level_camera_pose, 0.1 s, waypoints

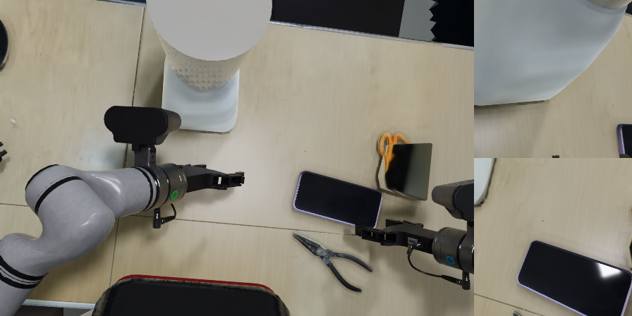R 325 780 -23, -35 92 16, 93 34 13, 64. L 43 754 68, 52 84 17, 85 -49 -21, 66. Camera 848, 10 99 12, 100 -10 0
R581695244465592516593534513064 L511688267552584517585451479066

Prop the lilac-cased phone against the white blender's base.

R582695245463591518593536509066 L517690266552583518585452478066
